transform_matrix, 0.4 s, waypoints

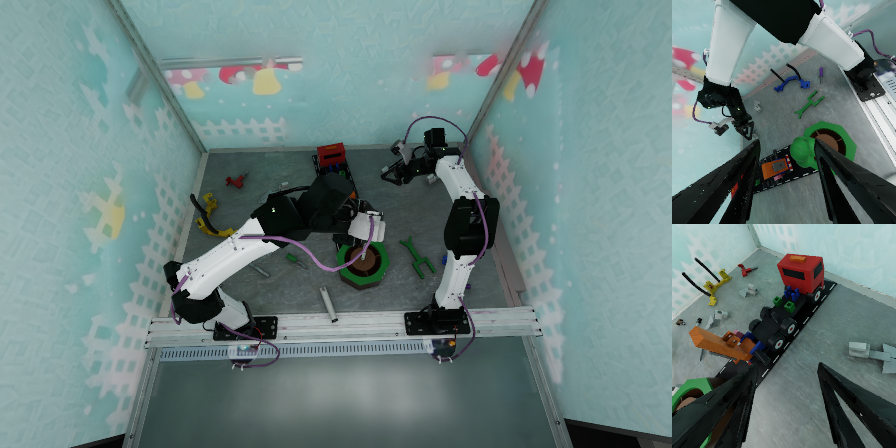R 477 -180 168, 31 72 -62, 77 -57 -28, 60. L 177 -78 356, 24 -76 -60, -84 15 -53, 54. Camera -148 6 953, 48 0 -88, -2 -100 -1
right matrix: 0.559 0.768 0.312 0.477 0.387 -0.575 0.721 -0.180 0.734 -0.282 -0.618 0.168; gripper: 0.060
left matrix: -0.493 -0.835 0.243 0.177 -0.633 0.154 -0.759 -0.078 0.596 -0.528 -0.605 0.356; gripper: 0.054

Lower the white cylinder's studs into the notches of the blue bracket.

right matrix: 0.558 0.768 0.313 0.477 0.386 -0.575 0.722 -0.180 0.735 -0.282 -0.617 0.168
left matrix: -0.747 -0.612 0.259 0.077 -0.613 0.485 -0.623 -0.052 0.256 -0.625 -0.738 0.329; gripper: 0.055
